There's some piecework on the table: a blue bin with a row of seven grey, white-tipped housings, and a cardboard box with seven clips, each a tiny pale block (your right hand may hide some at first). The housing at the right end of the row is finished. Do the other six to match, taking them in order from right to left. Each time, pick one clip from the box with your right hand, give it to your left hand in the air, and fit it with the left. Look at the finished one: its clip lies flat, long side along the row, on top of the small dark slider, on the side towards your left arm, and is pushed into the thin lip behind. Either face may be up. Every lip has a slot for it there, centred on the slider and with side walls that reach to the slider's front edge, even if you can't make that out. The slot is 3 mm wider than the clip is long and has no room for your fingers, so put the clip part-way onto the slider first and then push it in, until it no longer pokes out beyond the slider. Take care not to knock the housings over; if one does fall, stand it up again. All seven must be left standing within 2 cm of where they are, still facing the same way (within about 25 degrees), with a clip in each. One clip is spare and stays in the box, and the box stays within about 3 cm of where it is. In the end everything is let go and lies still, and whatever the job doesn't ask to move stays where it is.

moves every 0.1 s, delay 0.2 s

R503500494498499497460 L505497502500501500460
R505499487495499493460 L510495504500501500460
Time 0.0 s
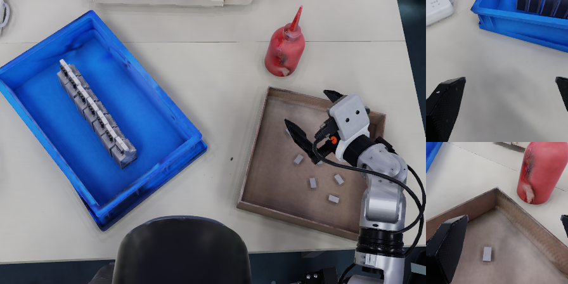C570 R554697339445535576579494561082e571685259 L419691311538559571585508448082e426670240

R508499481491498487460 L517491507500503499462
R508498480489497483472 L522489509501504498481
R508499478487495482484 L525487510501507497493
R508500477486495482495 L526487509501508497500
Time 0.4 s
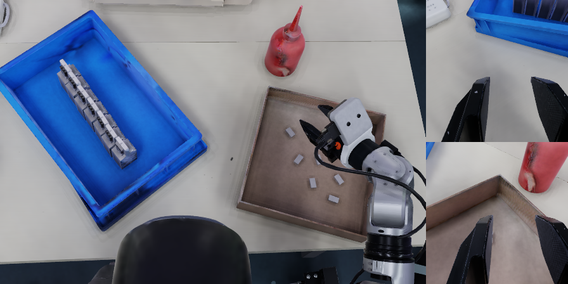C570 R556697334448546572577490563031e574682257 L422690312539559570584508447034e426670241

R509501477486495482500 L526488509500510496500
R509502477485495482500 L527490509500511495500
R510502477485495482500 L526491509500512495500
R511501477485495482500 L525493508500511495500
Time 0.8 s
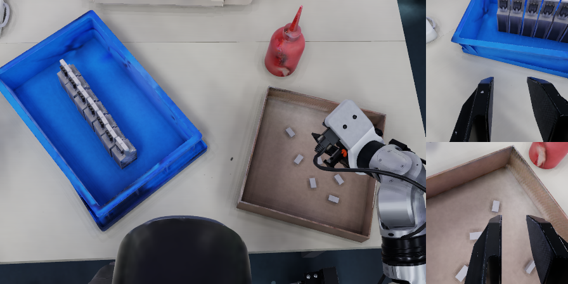C570 R559696327455567560569484570021e580673256 L430685316547557567579506439030e425669244

R511501478485494483500 L526494508500511495500
R512500478485494483500 L527495508500512495500
R512501478484494484500 L527496508500511496500
R512501477484494484500 L526497508500510496500
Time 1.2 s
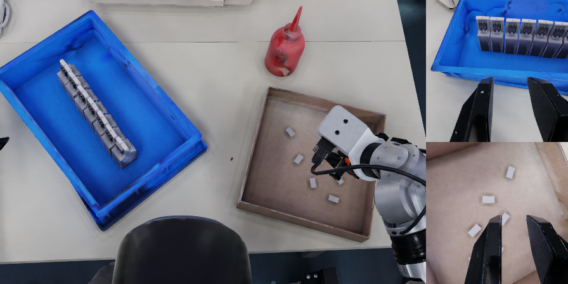C570 R562696319467584543559483579021e583663257 L439683319559554560570503429030e425668249

R513501477484494484500 L526498508500508497500
R514503476483493484500 L526498509499506497500
R514503477483493485500 L522499507499504498500
R513504479484494486500 L517499505500503498500
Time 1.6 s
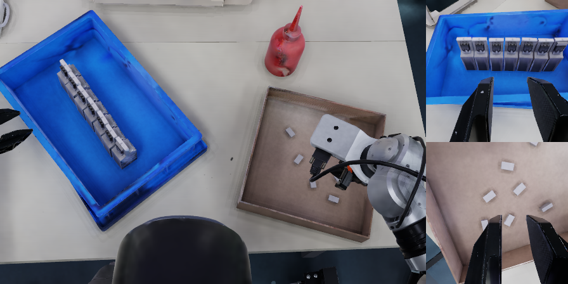C570 R565695311481595524547488587021e584654259 L448681322567552554562501422030e425668254

R511505483488496489500 L511500503
R510507487491498492500 L507498502
R510507490493499493500 L504497501
R508506494495499494500e499493503 L503497501
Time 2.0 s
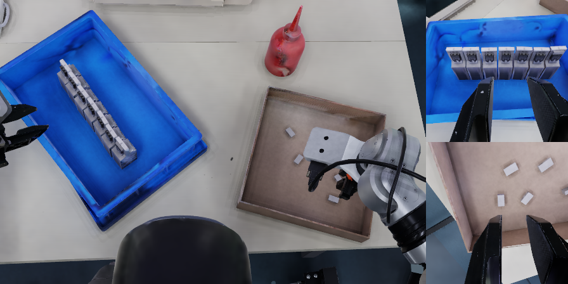C570 R567696305493600506537497593021e583650262 L453682324569551551560500420030e426669257

R506504497497500496500e499492502 L503497501
R504507496497501499500 L503497501
R503510496498502500500 L502498501
R503508500 L501498501
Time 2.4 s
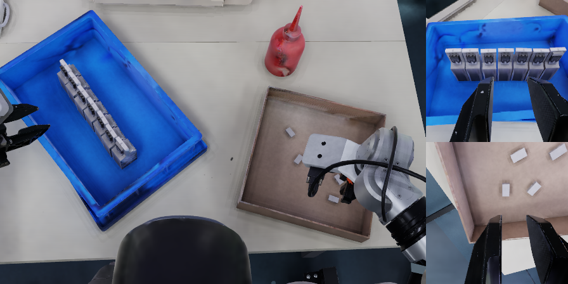C570 R569698303499600501534499594021e583649262 L453682324569551551560500420030e426669257

R503506501
R502504501
R503502501
R502501501
